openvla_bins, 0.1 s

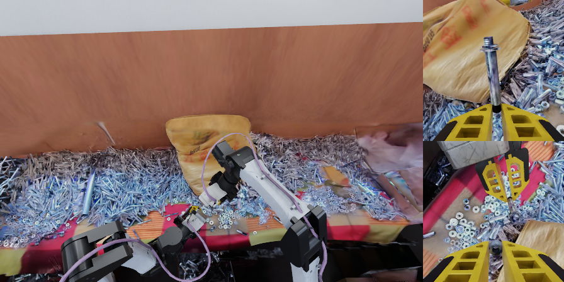R 13 209 751, -38 68 62, -70 -65 29, 12. L -55 268 796, 46 -53 71, 77 64 -1, 7. Camera 1189, 1 -69 -73

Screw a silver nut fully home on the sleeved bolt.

128 129 128 129 126 127 0 129 128 128 128 129 129 0
